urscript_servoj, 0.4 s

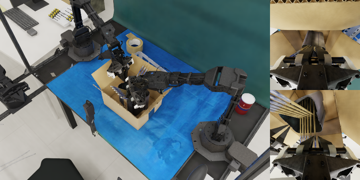R joints 19 3 21 5 41 133, -150 -59 155, -19 39 -90, -48 -83 -26, 12. L joints -9 4 20 1 47 169, -65 50 143, -4 -33 -94, 100 2 -5, 0. Camera -617 -523 1074, 46 41 -79, 67 -74 0
servoj([0.3265, 0.0542, 0.3601, 0.0799, 0.7171, 2.3245]) # right
rq_move(200) # right
servoj([-0.1582, 0.0783, 0.3456, 0.0108, 0.8126, 2.9514]) # left
rq_move(255) # left

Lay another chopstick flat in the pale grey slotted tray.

servoj([0.3332, 0.0375, 0.3658, 0.0723, 0.7112, 2.3331]) # right
rq_move(202) # right
servoj([-0.1551, 0.0905, 0.3422, 0.0054, 0.8265, 2.9539]) # left
